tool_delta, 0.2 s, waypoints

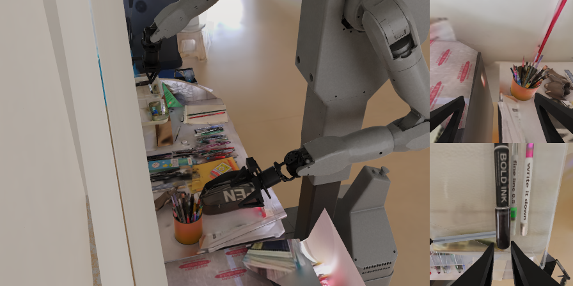R -279 1270 1974, -10 99 -2, -23 0 97, 21. L 72 1213 1207, -88 43 -22, -24 0 97, 89. Base. Head -25 62. Camera 1469, 0 64 77, 100 0 0

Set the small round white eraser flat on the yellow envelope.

R491491492501500497499 L500500500500500500499 B500500500 E500500
